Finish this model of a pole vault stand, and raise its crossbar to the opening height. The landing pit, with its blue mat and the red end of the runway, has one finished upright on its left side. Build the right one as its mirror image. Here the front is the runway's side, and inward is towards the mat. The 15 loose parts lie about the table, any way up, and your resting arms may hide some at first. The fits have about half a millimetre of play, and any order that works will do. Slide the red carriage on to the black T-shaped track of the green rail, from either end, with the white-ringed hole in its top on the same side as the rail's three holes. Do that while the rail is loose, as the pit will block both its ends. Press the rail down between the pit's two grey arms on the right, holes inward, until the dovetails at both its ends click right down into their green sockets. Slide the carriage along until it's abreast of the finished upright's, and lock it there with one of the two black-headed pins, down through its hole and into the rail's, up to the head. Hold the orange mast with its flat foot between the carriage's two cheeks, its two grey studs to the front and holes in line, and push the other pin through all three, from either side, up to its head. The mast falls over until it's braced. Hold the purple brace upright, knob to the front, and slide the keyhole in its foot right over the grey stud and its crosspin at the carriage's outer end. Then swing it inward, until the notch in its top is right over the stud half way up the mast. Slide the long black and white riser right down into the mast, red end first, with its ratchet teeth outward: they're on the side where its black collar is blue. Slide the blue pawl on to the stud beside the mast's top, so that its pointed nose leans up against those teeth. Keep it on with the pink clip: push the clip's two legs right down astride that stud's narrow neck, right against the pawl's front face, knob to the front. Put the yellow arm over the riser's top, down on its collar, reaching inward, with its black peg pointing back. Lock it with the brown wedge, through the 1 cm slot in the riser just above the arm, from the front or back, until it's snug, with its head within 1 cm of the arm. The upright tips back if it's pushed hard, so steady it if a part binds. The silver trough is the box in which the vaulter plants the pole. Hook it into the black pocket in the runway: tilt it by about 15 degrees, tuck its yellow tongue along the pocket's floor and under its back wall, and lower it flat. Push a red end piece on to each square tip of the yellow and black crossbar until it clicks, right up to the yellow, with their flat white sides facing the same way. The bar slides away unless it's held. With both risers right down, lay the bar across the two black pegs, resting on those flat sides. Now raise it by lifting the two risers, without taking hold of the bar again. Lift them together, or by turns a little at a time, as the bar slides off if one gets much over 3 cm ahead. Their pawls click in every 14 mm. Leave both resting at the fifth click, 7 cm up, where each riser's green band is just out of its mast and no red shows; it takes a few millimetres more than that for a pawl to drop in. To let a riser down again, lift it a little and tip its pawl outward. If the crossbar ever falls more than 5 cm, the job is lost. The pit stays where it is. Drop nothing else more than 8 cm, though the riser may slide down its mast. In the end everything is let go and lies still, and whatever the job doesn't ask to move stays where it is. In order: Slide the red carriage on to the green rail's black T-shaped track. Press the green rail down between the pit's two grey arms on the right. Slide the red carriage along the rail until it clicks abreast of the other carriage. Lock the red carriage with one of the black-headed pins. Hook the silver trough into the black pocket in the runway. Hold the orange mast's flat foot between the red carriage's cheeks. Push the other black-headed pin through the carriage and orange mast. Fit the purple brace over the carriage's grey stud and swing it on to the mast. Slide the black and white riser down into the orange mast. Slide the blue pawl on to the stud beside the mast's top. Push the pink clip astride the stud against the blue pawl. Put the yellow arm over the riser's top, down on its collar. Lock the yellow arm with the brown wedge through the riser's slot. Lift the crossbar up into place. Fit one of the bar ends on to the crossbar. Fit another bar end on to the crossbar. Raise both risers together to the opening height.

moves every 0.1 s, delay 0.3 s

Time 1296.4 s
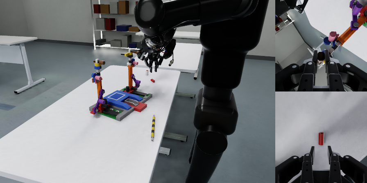C524 R525604560501600500408501460031e558489545 L501560504466549580462571441016e509512395

L500499502
hold
hold
hold
hold
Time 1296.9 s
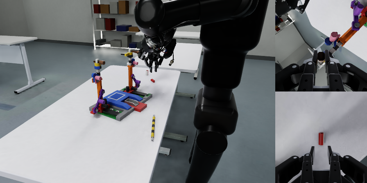C524 R525604560501600500408501460031e558489545 L502560505467549581461571441016e509512395

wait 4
L499500500
L498500501
L498500502
L498500502
L498500502
L498499502
hold
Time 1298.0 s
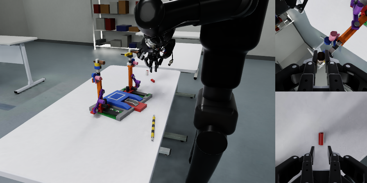C524 R525604560501600500408501460031e558489545 L501560505466549580461571441016e508512395

Le501505498
Le501505498
hold
hold
